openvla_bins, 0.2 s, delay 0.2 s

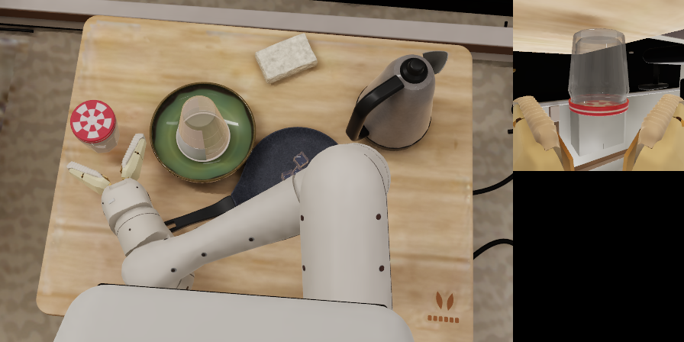R -275 -36 1315, -39 -74 54, -91 39 -11, 117. Camera 1333, 0 -29 -96

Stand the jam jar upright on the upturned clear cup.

123 119 135 128 128 128 205
